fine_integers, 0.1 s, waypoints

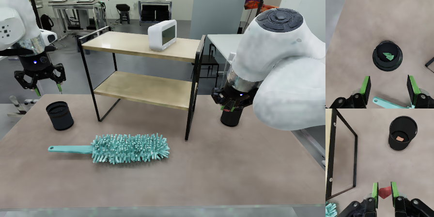R 410 -249 320, 46 -11 -88, -24 -97 -1, 26. L 502 386 324, 19 10 -98, 49 -87 0, 65. Camera -74 -9 674, 80 -3 -60, -3 -100 2
40957,-24853,32048,29782,-3731,7421,2568,50185,38630,32352,-29705,-7782,-3283,6542

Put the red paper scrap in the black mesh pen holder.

44491,-28122,31735,30138,-3430,6449,30,50160,38640,32350,-29728,-7750,-3243,6461
